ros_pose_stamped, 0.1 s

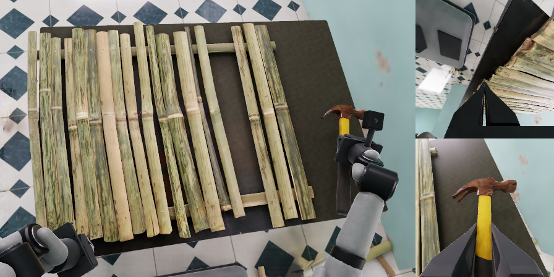R 480 -444 66, 65 -18 -74, -28 -96 -1, 26. L 285 220 60, 12 -31 -94, 91 41 -2, 0. Camera 229 98 870, 33 -20 -92, -13 -98 16
right_pose: {position: {x: 0.4803, y: -0.4441, z: 0.0655}, orientation: {x: 0.923, y: -0.135, z: 0.357, w: 0.047}}
right_gripper: {position: 0.0255}
left_pose: {position: {x: 0.2853, y: 0.2196, z: 0.0603}, orientation: {x: 0.533, y: 0.829, z: -0.100, w: 0.134}}
left_gripper: {position: 0.0001}

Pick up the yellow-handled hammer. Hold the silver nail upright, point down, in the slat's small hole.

right_pose: {position: {x: 0.4869, y: -0.4459, z: 0.0795}, orientation: {x: 0.920, y: -0.128, z: 0.367, w: 0.052}}
right_gripper: {position: 0.0000}
left_pose: {position: {x: 0.2847, y: 0.2193, z: 0.0606}, orientation: {x: 0.533, y: 0.830, z: -0.100, w: 0.133}}
left_gripper: {position: 0.0000}
